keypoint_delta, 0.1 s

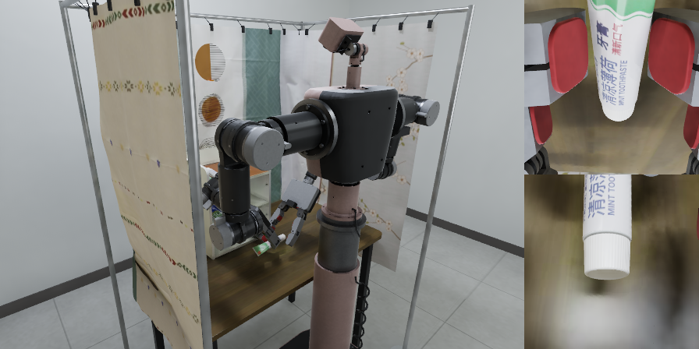R 69 735 1229, -49 75 -45, -68 -1 73, 106. L 41 746 1201, 42 83 36, -65 0 76, 25. Camera 805, 0 34 94, 100 0 0

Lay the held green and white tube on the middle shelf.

R500502500497499503503500497 L502500498503501498497501504
